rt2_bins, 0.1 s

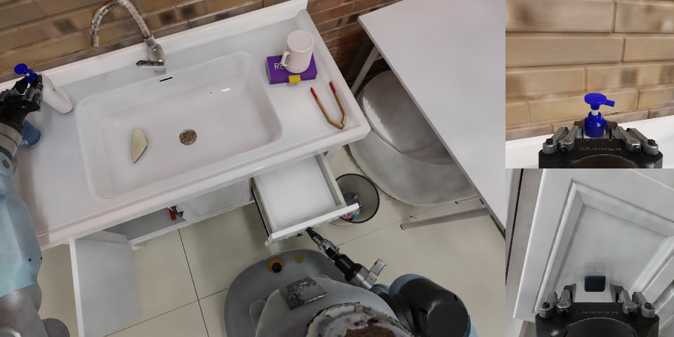R 214 -141 348, 91 40 -15, 0 -36 -93, 50. L 811 453 710, 92 -25 -30, -27 -96 0, 30. Camera 201 73 1339, 28 -10 -95, -34 -94 0

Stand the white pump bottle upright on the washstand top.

0 128 128 128 128 128 128 131 130 128 128 128 128 128 255
